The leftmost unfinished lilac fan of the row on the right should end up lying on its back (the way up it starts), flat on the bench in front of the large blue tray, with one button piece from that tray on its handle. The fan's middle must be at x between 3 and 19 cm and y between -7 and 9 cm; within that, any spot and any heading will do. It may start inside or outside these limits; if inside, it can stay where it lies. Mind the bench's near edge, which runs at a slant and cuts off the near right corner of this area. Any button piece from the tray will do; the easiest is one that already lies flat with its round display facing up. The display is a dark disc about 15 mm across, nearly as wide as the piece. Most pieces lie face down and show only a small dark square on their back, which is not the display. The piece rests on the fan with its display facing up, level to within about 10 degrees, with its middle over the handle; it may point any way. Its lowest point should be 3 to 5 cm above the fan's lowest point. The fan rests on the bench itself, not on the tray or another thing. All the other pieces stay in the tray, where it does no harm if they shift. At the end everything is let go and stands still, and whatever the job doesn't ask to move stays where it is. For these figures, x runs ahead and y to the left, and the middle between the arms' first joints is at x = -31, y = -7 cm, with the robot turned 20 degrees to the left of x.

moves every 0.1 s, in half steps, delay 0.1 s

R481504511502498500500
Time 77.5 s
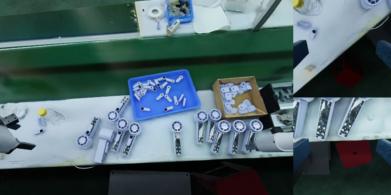C567 R602657264500600501600500500094e630618221 L389634273501600497575497433094e356599240

R467506525504496500500
R436510541508494500500
R414514554512492503500e463488528
R399516562512488503500e457484532
R397516566512488501500
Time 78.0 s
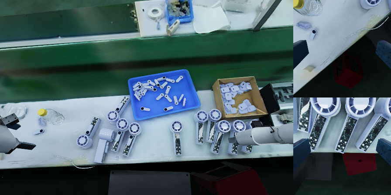C567 R587660274499600507600501505094e622618225 L389634273501600497575497433094e356599240

R393516567514488503489
R393518567514488503489
R393518567514488501487
R391516567514488501491
R393516567512490503487
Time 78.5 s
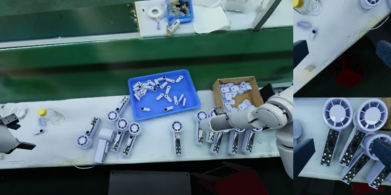C567 R556665293495598519598501518079e601616232 L389634273501600497575497433094e356599240

R393518567512490503490
R393518565514488503487
R391516565514488503490
R405522560512490501492
R418528552510490500495
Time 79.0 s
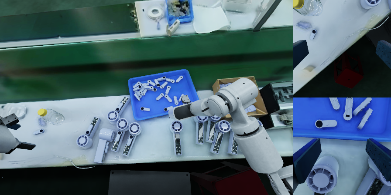C567 R530670308490595529596501527063e582611236 L389634273501600497575497433094e356599240

R451534532506494500500
R477534513
R496522506
R502506502
R504500502
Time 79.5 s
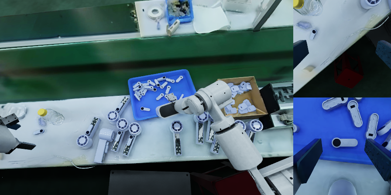C567 R520677313489594532595501531060e571608235 L389634273501600497575497433094e356599240

R504500502
R504500504
R504500504
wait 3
R498518506
R495534512
R498536510
R496534506
R498526502
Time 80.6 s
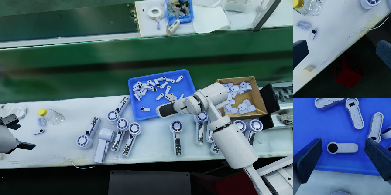C567 R520684316490594532595500531060e570608235 L389634273501600497575497433094e356599240

R500518500
R500508502502500500481
R500502500502500500481
R500500500500500500490
R500500500500500500493
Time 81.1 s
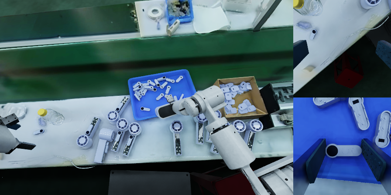C567 R520686316489594533595500531048e569608235 L389634273501600497575497433094e356599240

R500500500500500500493
R500500500500500500493
hold
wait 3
R500478500
R500458500
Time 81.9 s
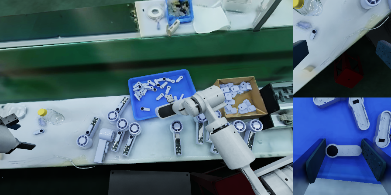C567 R520686316489594532595500531048e570608235 L389634273501600497575497433094e356599240

R503428484
R507406466
R515430427
R521460393
R528492375
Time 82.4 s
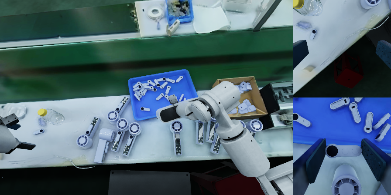C567 R521667305489594533595500531048e577612234 L389634273501600497575497433094e356599240

R526500375
R523506385
R521508397
R513510429
R508514454
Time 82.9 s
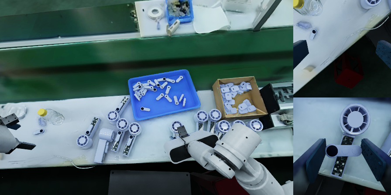C567 R526668274489594532595500532048e588626226 L389634273501600497575497433094e356599240

R505508478
R500504494e508496504
Re506492506
hold
hold
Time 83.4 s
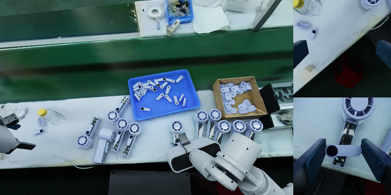C567 R527669271489594533595500532048e590627224 L389634273501600497575497433094e356599240

hold
R502514500
R502528502
R502534500
R502532500
R502524500
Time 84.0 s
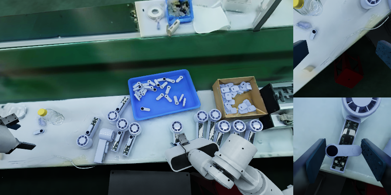C567 R527674271489594533595501531048e592629223 L389634273501600497575497433094e356599240

R500516500
R500508500e508494504
Re508492506
hold
hold
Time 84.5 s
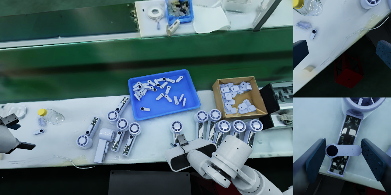C567 R527677271489594532595500532048e593630222 L389634273501600497575497433094e356599240

hold
R500500500500500500519
R500500500500500500519
R500500500500500500511
hold
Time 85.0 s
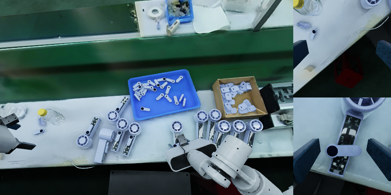C567 R527677271489594532595500532066e593629222 L389634273501600497575497433094e356599240

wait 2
R500482498
R500464498
R505446488
R507434478
R507446480
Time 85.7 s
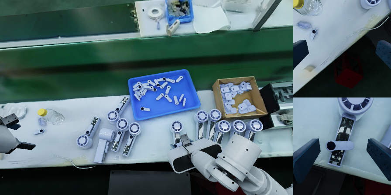C567 R529667269490594532595500531066e593626225 L389634273501600497575497433094e356599240

R505464484
R502482490e507484512
R500496498e510488510
hold
hold
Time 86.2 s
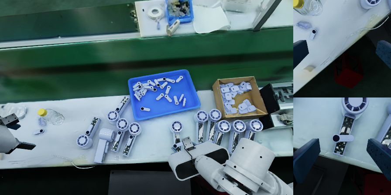C567 R529662266489594532595500532066e593623228 L389634273501600497575497433094e356599240

hold
hold
hold
hold
hold
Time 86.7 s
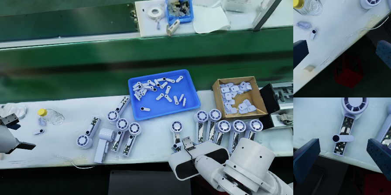C567 R529662266489594532595500532066e593623228 L389634273501600497575497433094e356599240

hold
hold
hold
hold
hold
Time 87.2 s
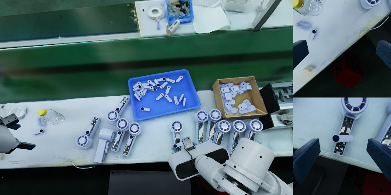C567 R529662266489594532595500532066e593623228 L389634273501600497575497433094e356599240

hold
hold
hold
hold
hold
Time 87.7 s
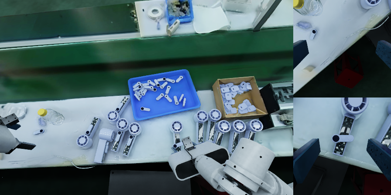C567 R529662266489594532595500532066e593623228 L389634273501600497575497433094e356599240

done
